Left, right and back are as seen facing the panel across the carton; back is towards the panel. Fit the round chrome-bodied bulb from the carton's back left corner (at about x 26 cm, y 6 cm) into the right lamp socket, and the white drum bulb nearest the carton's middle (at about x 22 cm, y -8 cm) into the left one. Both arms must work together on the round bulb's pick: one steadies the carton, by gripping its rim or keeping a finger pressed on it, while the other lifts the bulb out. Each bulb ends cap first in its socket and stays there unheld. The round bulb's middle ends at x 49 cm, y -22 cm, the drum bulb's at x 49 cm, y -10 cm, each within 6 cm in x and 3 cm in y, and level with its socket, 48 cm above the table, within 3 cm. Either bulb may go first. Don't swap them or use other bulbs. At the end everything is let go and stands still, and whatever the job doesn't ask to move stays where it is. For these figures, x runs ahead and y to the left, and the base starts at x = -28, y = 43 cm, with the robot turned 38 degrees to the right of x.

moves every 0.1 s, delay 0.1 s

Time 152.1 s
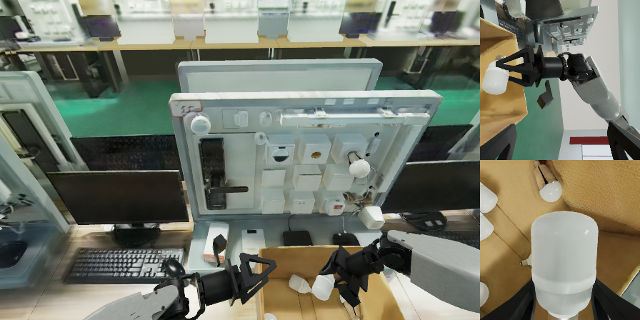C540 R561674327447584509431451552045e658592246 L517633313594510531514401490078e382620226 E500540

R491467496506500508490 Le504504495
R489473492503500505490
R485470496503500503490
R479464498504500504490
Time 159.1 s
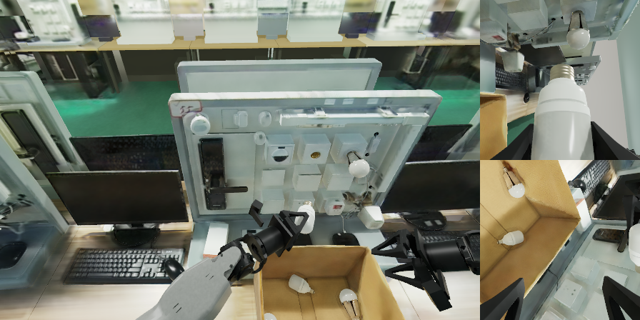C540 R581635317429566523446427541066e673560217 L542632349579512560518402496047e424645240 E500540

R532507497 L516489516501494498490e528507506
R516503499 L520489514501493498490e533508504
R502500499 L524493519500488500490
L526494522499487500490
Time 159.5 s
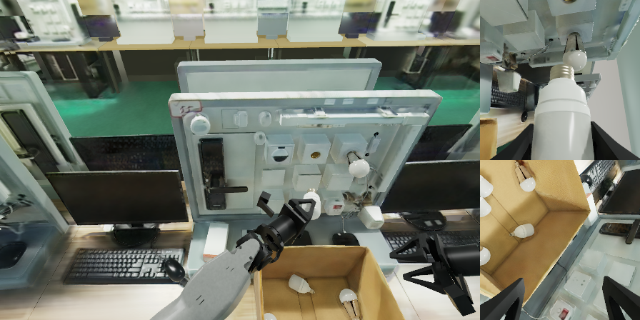C540 R591637317431569524444429543066e674557214 L548629357570511571519402497047e436647244 E500540

L532487519501488498490
L532486521502487498490
L530489521501487499490e552501507
L525492522500492499490e544498509
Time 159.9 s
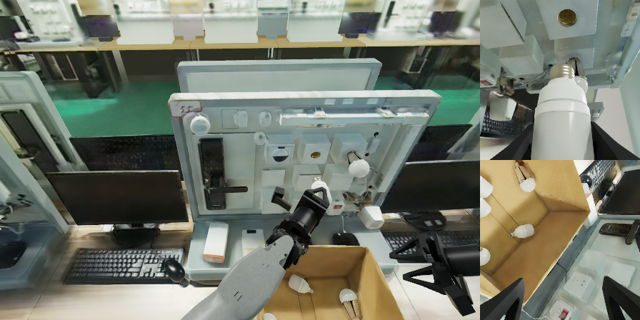C540 R591637316431569524444429543066e674557214 L559626366556510582519402499047e452648247 E500540

L518493522500495498490
L509495523500496499490
L500495517
L500495513
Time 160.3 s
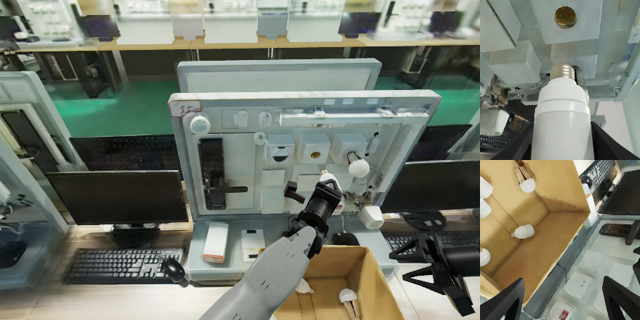C540 R590637316431569524444429543066e674557214 L565625373552510585518402501047e463648251 E500540

L500497512
L499499513
L500496511
L500496509
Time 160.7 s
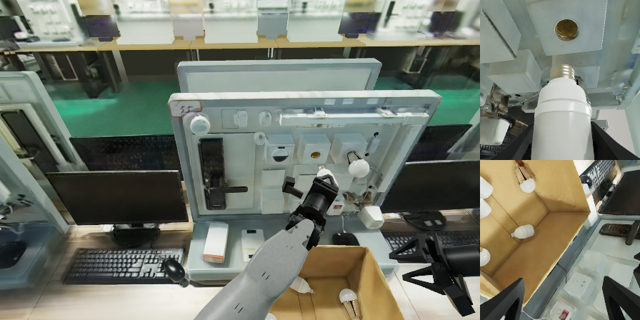C540 R590637316431569524444429543066e674557214 L564626377551510585518402501047e464646253 E500540

L501497507
L501497507
L500498508
L500497506
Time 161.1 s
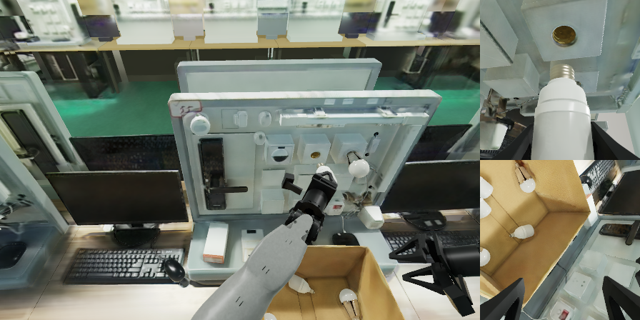C540 R590637316431569524444429543066e674557214 L564625380552510585518402501047e465645255 E500540

L500497503
L501498501e497497504
L501498500e497497504
L500496501
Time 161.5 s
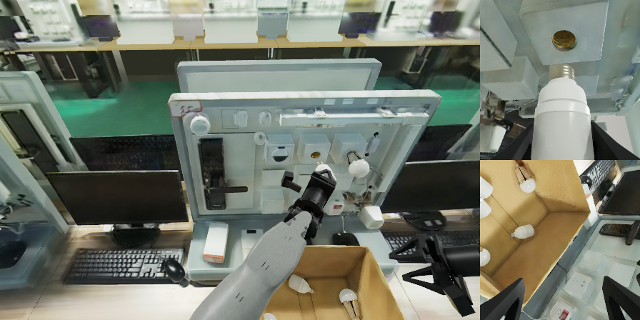C540 R590637316431569524444429543066e674557214 L564624381552510585517401501047e465645256 E500540

hold
hold
hold
hold
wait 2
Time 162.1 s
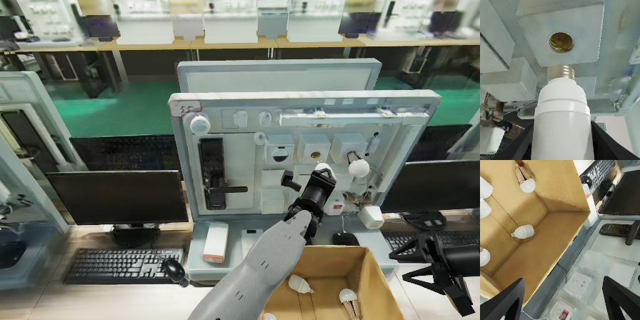C540 R590637316431569524444429543066e674557214 L564624381552510585517401501047e465645257 E500540

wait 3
L498499506
L496499511
L495498515
L495496515499501500490
L495495515
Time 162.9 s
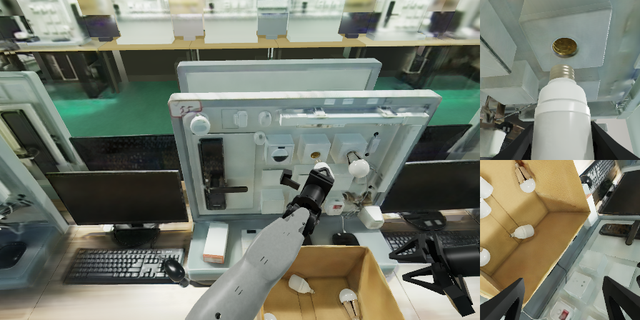C540 R590637316431569524444429543066e674557214 L563625385552510585517402501047e465644259 E500540

L497496514
L499498513
L500498512
L500496511
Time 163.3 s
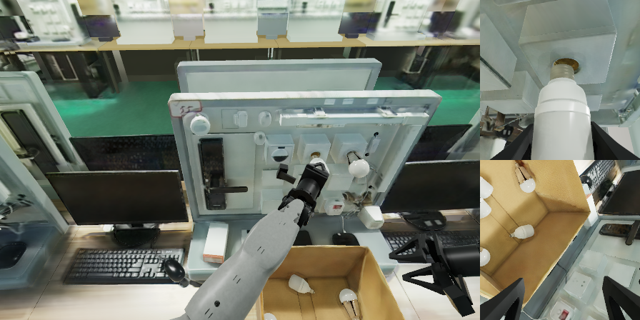C540 R590637316431569524444429543066e674557214 L562626390552511585518402502047e465642262 E500540

L500496510
L498497510
L498499509
L499499508
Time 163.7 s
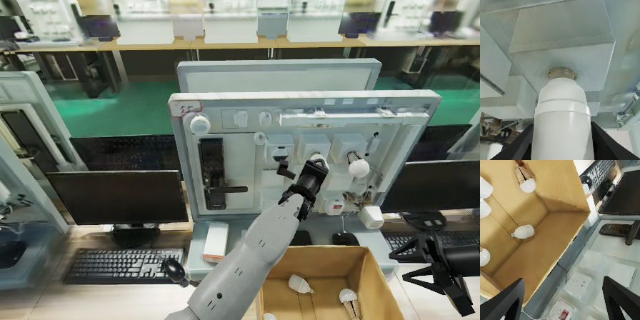C540 R590637316431569524444429543067e674557214 L562624393553510584517401501047e466640265 E500540

L499500509e497494509
L498500506e496495507
L497498504
L498498502
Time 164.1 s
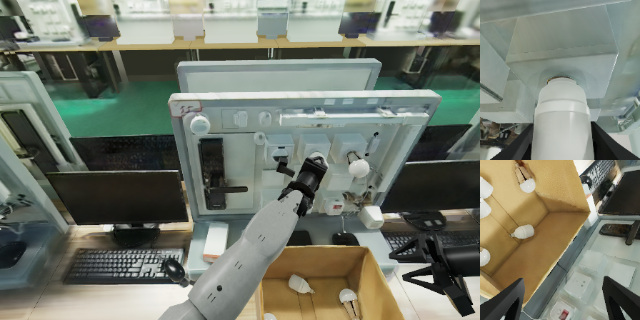C540 R590637316431569524444429543067e674557214 L562624395553510584517401501047e466639267 E500540

hold
hold
L499500500500499500540
L499500500500499500540
L500500500500500501534
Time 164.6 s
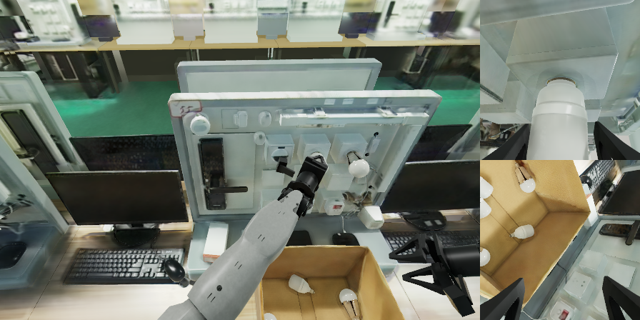C540 R590637316431569524444429543067e674557214 L562624396552510585517401501075e466639267 E500540

L500499500500500501514
L500501500
L500502499
L497505495
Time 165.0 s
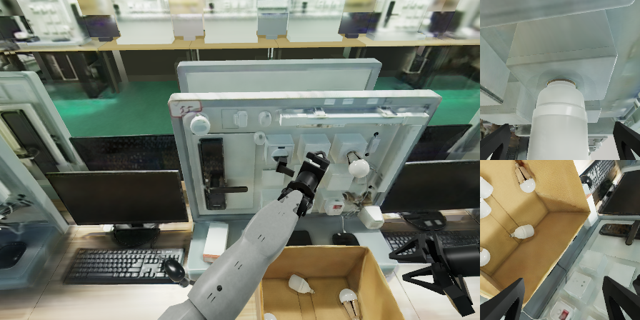C540 R590637316431569524444429543067e674557214 L562624396552510585517402501088e465640266 E500540

L494507492
L490506487
L488504484
L486500478
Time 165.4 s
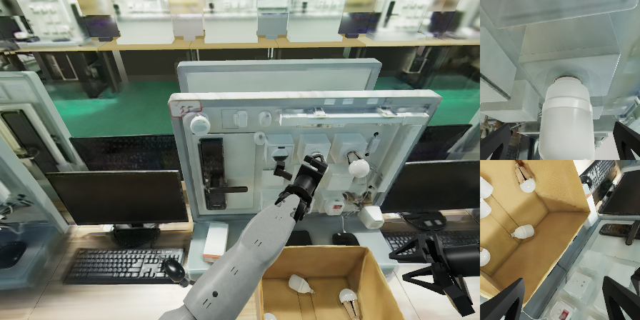C540 R590637316431569524444429543067e674557214 L559625392552510585517401501088e462641263 E500540

L485499476
L488500481
L489501484
L491500486
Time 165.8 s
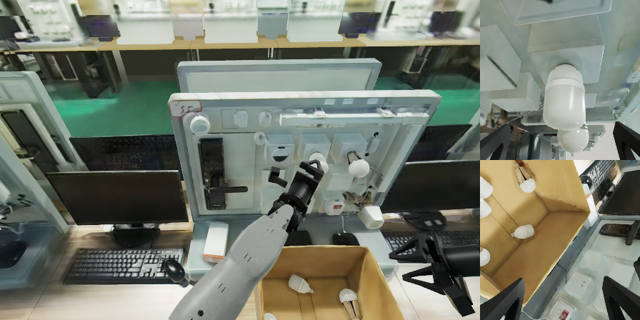C540 R590637316431569524444429543067e674557214 L554625384552510585517402501088e456644258 E500540

L492497486
L493500489
L494501491
L495500492
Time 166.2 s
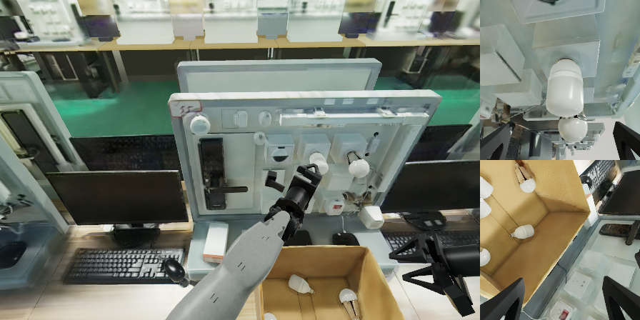C540 R590637316431569524444429543067e674557214 L552625380552510585517401501088e453646255 E500540

L495499493
L495500493
L495500493
L496501495
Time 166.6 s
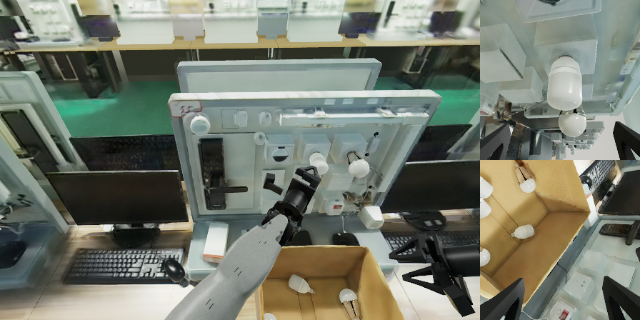C540 R590637316431569524444429543067e674557214 L550624377552510585517401501088e451646253 E500540

L498500498
hold
hold
hold
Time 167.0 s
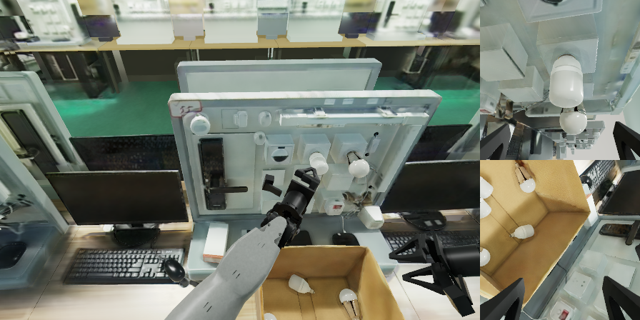C540 R590637316431569524444429543067e674557214 L550624377552510585517401501088e451646253 E500540

hold
hold
hold
hold
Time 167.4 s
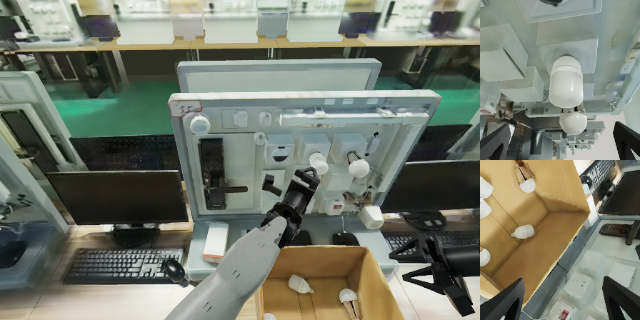C540 R590637316431569524444429543067e674557214 L550624377552510585517402501088e451646253 E500540

hold
hold
hold
hold
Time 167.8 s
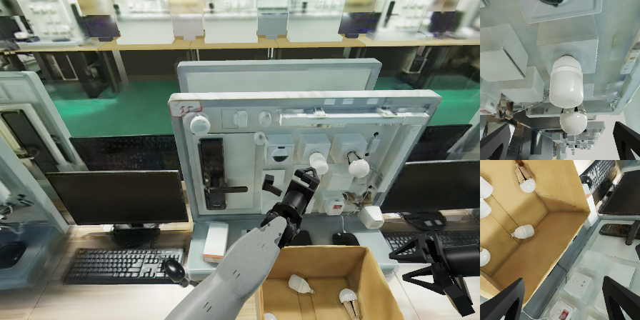C540 R590637316431569524444429543067e674557214 L550624377552510585517402501088e451646253 E500540

hold
hold
hold
hold
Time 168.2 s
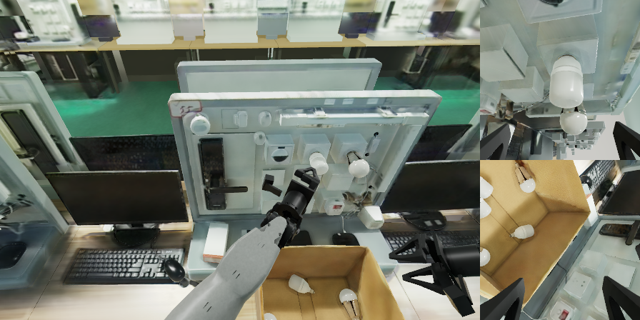C540 R590637316431569524444429543067e674557214 L550624377552510585517402501088e451646253 E500540

done
